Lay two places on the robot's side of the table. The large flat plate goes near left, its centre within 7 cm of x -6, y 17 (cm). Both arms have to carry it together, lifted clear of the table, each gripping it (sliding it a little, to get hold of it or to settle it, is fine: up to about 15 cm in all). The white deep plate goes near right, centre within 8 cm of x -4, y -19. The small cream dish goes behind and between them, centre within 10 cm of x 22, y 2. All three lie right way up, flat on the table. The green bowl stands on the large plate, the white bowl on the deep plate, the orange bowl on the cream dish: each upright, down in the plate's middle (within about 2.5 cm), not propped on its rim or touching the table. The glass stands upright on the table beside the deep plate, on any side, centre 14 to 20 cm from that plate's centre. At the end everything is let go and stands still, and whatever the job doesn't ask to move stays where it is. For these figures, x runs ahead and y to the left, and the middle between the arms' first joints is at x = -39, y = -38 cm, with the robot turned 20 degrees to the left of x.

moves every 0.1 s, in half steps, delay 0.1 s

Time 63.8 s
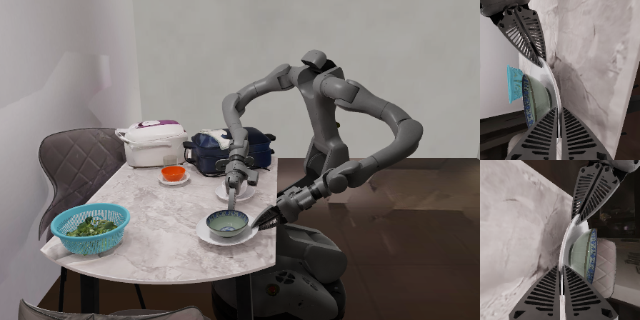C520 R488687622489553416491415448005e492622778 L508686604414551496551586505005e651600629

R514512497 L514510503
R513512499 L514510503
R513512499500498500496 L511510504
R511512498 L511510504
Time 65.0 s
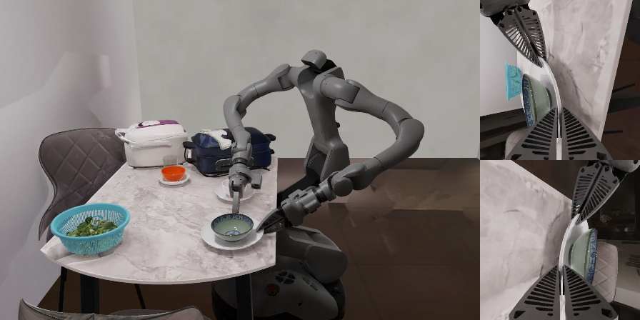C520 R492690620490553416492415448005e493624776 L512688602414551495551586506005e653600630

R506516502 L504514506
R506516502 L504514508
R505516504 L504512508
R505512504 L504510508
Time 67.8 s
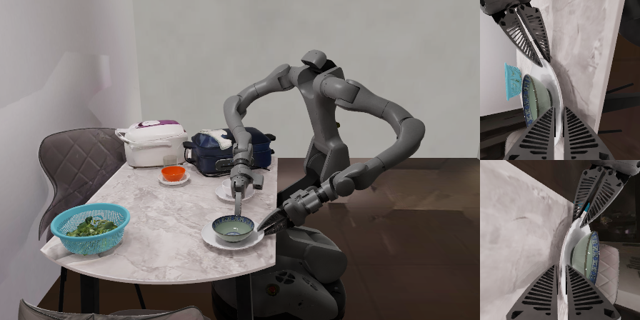C520 R494691622491554416492416447015e493624778 L514688603414551495551586506015e654599631

R491478524 L527486508
R492480522 L525488507
R493476519 L521484508
R492472516 L517478506
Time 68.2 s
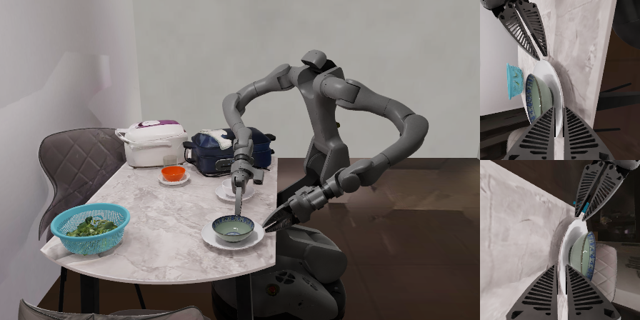C520 R495687627491554416492416447015e492622782 L519685603414552495551586506015e658597634

R489476511 L512484507
R490484505 L507494505
R489490500 L502500505
R490492498
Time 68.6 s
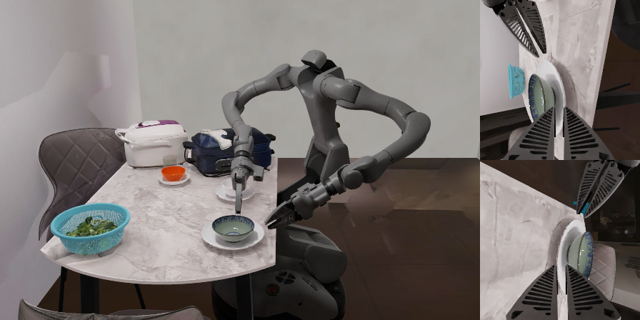C520 R495685629491554416492416447015e491621784 L521682604415552495551586506015e660595636

R490492498
R490492498
R490494498
R494496498
R496496499
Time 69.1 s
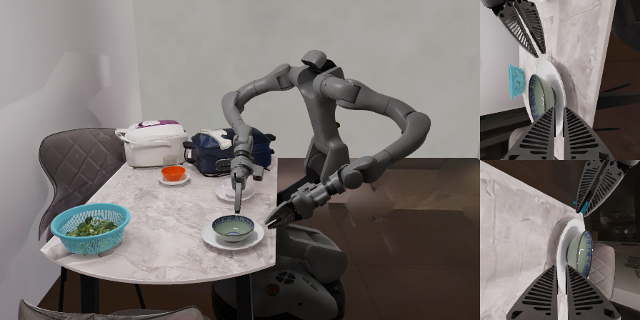C520 R494684629491554416493416447015e491620784 L521682604414552495551586506015e660595636

hold
hold
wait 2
R437478502496508505500e496492511
R279408520487526512500e480464535
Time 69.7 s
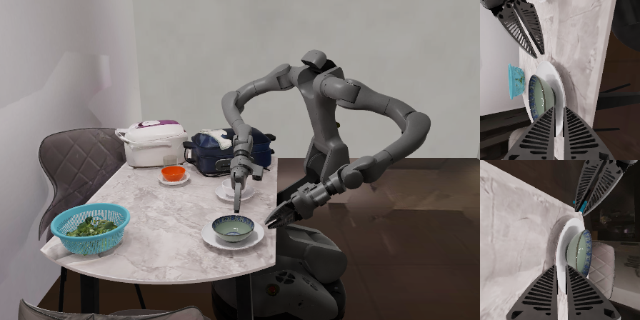C520 R492683629490553416492415447015e490620785 L521682604415552496551586506015e660595636

R309422520489522511500e482468532
R207354564484532520500e477446551
R296390550489522513500e484462537
R179286617478538524500e479436561
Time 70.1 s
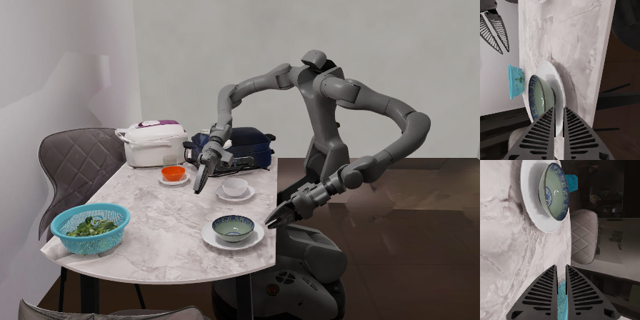C520 R447661635470543415492410458015e487612792 L521682604415552496551586506015e660595636

R299354587484524515500e490456545
R209244662475538527500e490434562
R328336613484522515500e495458541
R304278659479528522500e498448551
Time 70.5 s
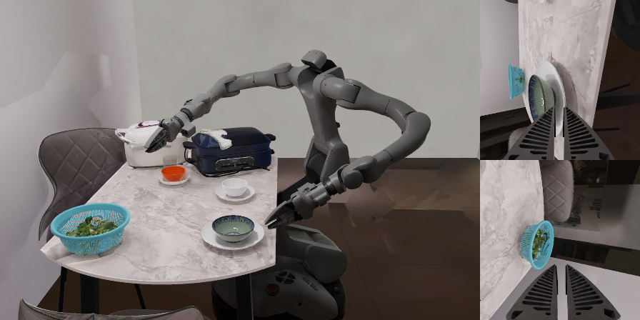C520 R399623656448526419497404472015e484602801 L521682604415552496551586506015e660595636

R363322637481520516500e504460542
R409380594489514513500e503474527
R485484522
hold
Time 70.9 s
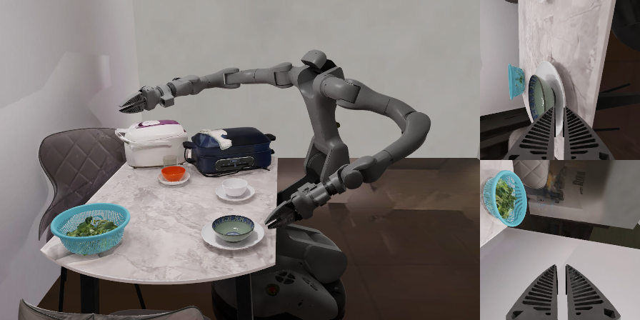C520 R376594677437512424503402482015e484596808 L521682604415552496551586506015e660595636

hold
hold
hold
hold
hold
